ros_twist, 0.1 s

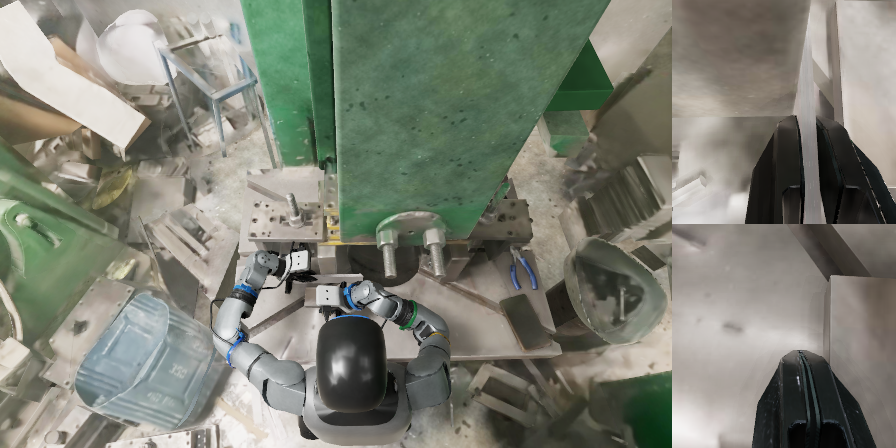R 215 74 18, -3 71 -70, 100 2 -2, 0. L 304 96 39, -2 -76 -65, -100 1 1, 7. Camera -84 21 1053, 48 1 -88, -3 -100 -2

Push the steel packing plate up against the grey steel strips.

right_twist: {linear: {x: 0.013, y: 0.001, z: -0.002}, angular: {x: 0.00, y: 0.00, z: 0.00}}
right_gripper: {position: 0.000}
left_twist: {linear: {x: 0.000, y: 0.000, z: 0.000}, angular: {x: 0.00, y: 0.00, z: 0.00}}
left_gripper: {position: 0.000}
